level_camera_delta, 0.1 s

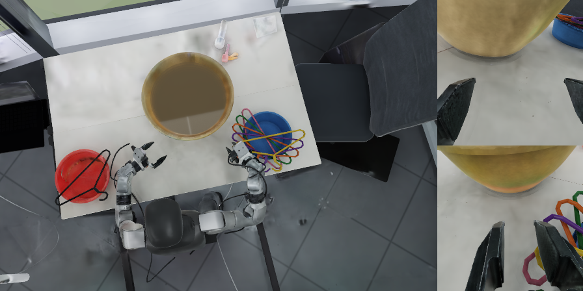R 47 1326 271, -56 51 66, 79 7 61, 27. L -266 1393 268, 73 23 64, 68 -21 -70, 86. Camera 1478, 0 98 20, 100 0 0

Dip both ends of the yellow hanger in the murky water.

R537493501499510498499
